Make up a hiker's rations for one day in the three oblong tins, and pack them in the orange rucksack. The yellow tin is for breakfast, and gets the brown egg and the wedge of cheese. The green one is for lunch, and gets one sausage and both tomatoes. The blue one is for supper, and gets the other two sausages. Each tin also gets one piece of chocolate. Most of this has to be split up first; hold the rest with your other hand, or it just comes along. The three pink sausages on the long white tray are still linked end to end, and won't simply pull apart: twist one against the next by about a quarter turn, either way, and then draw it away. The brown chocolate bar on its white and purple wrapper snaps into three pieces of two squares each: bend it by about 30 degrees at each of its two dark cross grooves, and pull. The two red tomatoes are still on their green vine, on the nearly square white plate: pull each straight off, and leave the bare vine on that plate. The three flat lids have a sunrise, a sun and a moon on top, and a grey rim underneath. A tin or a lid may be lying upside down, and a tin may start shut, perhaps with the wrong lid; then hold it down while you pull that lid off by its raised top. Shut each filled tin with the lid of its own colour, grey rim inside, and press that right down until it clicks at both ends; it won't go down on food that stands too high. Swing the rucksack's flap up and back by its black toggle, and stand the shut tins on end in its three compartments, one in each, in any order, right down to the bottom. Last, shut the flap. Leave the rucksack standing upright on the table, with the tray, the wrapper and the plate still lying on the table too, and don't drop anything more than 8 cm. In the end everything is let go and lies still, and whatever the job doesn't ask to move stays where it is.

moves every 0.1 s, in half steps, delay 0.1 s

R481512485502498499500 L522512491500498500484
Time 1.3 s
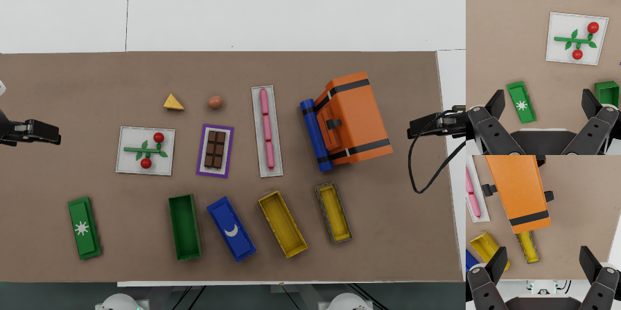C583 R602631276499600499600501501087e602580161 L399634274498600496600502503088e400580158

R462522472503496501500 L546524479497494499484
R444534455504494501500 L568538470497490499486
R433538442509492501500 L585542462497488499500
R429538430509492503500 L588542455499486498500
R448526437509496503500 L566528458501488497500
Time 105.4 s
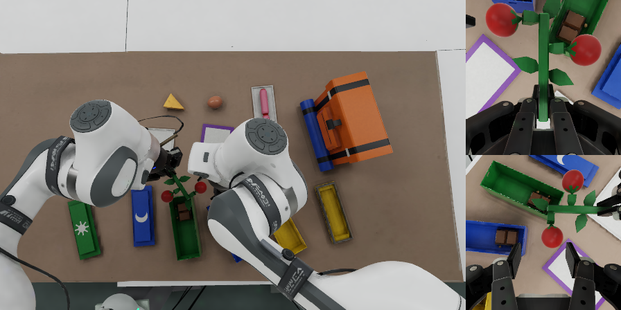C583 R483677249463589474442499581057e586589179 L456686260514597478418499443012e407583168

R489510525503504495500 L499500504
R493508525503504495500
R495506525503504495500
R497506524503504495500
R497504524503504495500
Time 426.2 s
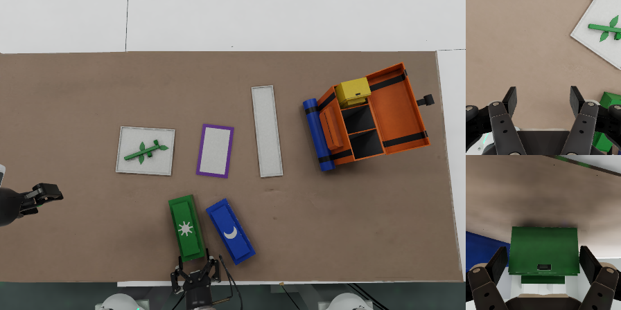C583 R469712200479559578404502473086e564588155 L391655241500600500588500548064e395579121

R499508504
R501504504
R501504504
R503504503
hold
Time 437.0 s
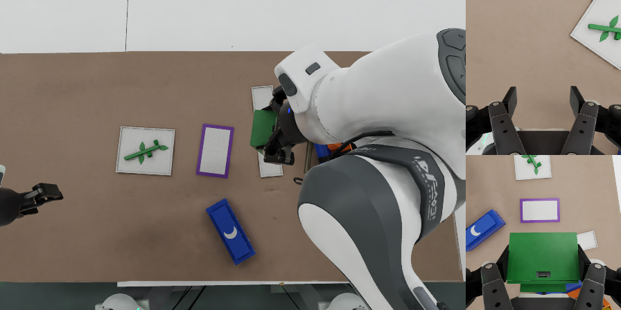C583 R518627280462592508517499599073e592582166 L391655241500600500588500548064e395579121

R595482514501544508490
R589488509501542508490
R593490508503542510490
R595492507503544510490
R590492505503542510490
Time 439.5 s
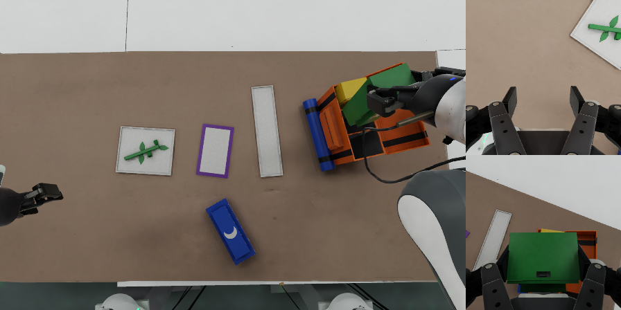C583 R579623303491582557594488532073e600577148 L391655241500600500588500548064e395579121

R537500478510520491490
R530500476508516493490
R524498476505510496490
R519496475505508496490
R519494475505506496490
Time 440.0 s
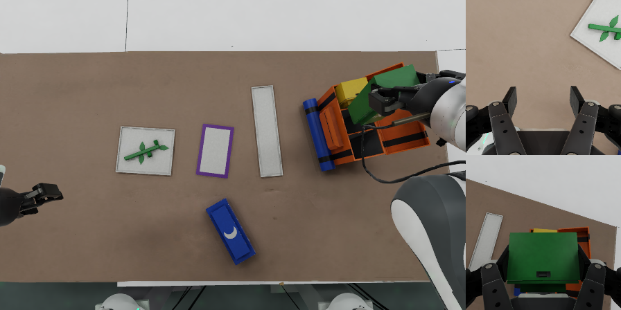C583 R581623303497580559596485525073e600577147 L391655241500600500588500548064e395579121

R517494476505506496490
R517494476505506496490
R515496476503504497490
R511500482
R507502489
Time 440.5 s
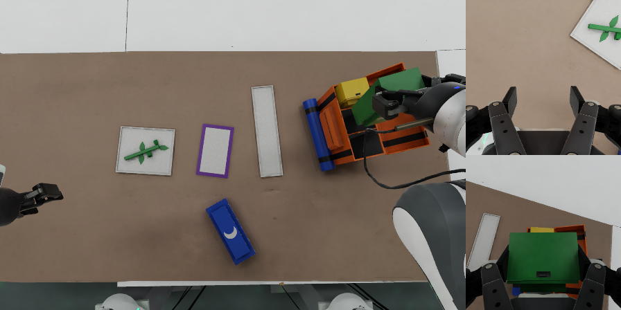C583 R583622301499579561596483523073e600577145 L391655241500600500588500548064e395579121

R504502499
R499502504
R499502509
R499500509
R499500509
R499500509
R499500509
R499500509
R499500509
R499500509
R499500509
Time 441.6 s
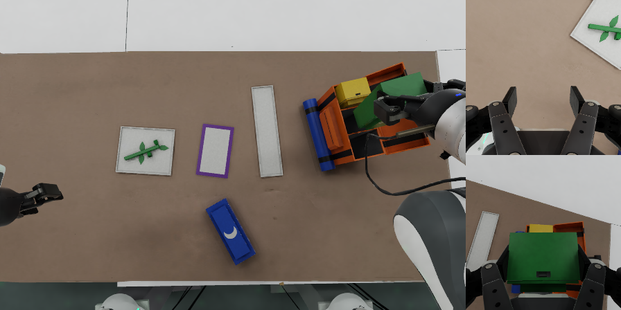C583 R584623299500579561596483523073e600577143 L391655241500600500588500548064e395579121

R500498506
R499496504
R499496503
hold
hold
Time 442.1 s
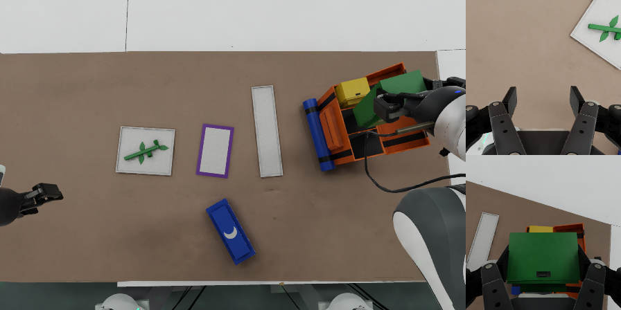C583 R584623300500579561596483523073e600577144 L391655241500600500588500548064e395579121

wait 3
R499504496
R499506496502500499490
R499512496
R499518496
R499534496
R497548497
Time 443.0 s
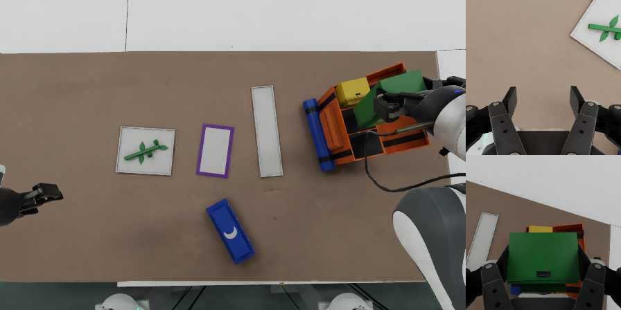C583 R584623300500579561596482523073e600577144 L391655241500600500588500548064e395579121

R496552495
R498552494
R498544492
R498536492
R497528497
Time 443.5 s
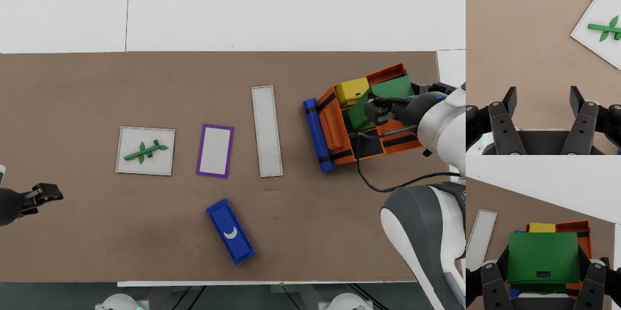C583 R584631301500579561596482523073e600577145 L391655241500600500588500548064e395579121

R496522501
R494516508
R492512513
R487510513
R483506514
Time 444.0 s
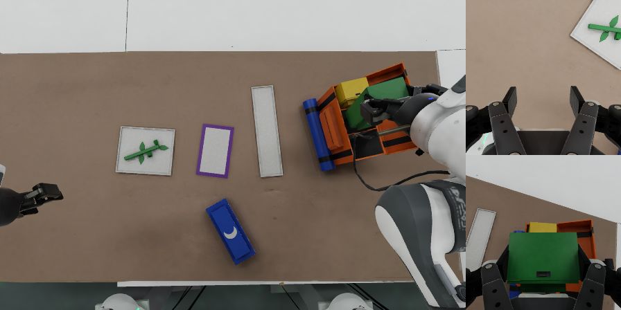C583 R583634302500579561596482523073e600577146 L391656241500600500588500548064e395579121

R478502509
R477500507
R483506506503500503490
R491512505
R501520504502500508490
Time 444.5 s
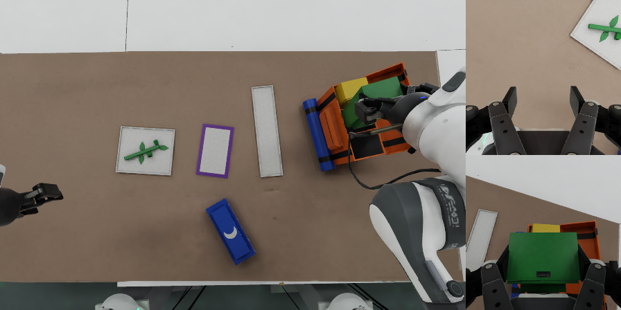C583 R581636303500579561596482523073e600577148 L391656241500600500588500548064e395579121

R508528504503500510490
R517540501501500516490
R525550498499500521490
R532558494498498526490
R533562491498498526490
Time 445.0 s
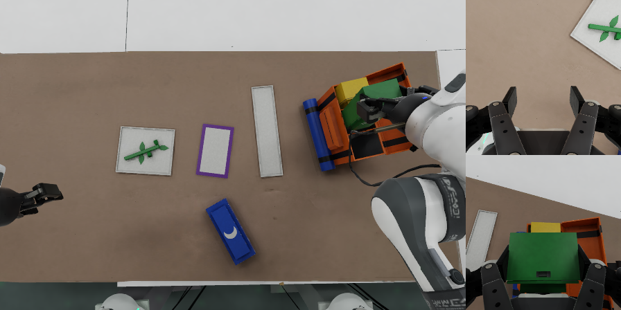C583 R584641304496580560597489522073e601577149 L391656241500600500588500548064e395579121

R524574490499498521490
R513586489500498515490
R505578488501498510490
R501582489502498506490
R498578488
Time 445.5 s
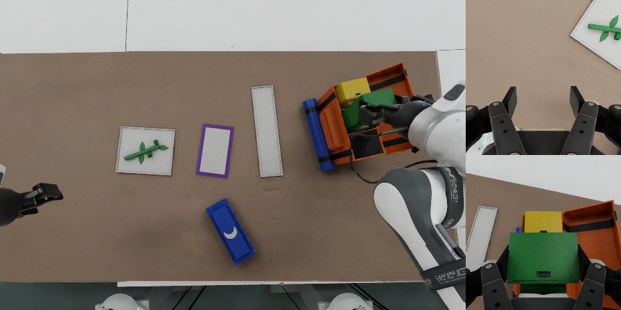C583 R589654304488580559598498522073e601578153 L391656241500600500588500548064e395579121

R496572489
R498560488
R500550487
R501538489
R501532489
